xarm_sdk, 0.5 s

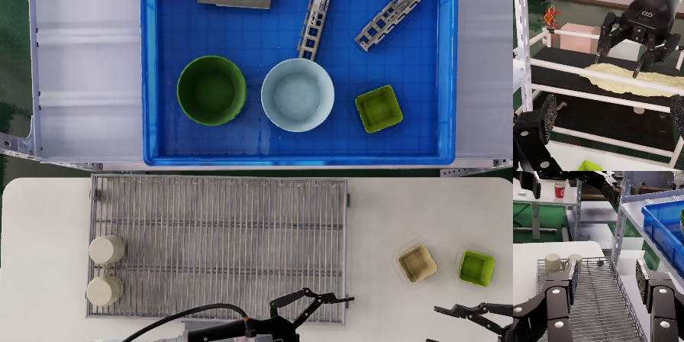R 381 -67 510, 21 96 -17, 98 -19 10, 44. L 375 48 527, 19 -98 -8, -97 -20 12, 84. Camera 542 163 1366, 6 4 -100, 3 -100 -4
right.set_servo_cartesian([381.0, -66.5, 510.2, 149.4, -78.3, 109.1])
right.set_gripper_position(382)
left.set_servo_cartesian([374.7, 47.8, 526.7, 124.9, -81.5, -23.4])
left.set_gripper_position(729)

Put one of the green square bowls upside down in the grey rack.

right.set_servo_cartesian([383.8, -135.4, 381.3, 169.1, -65.1, 84.3])
right.set_gripper_position(224)
left.set_servo_cartesian([377.7, 42.5, 435.9, 106.2, -35.6, 0.8])
left.set_gripper_position(724)
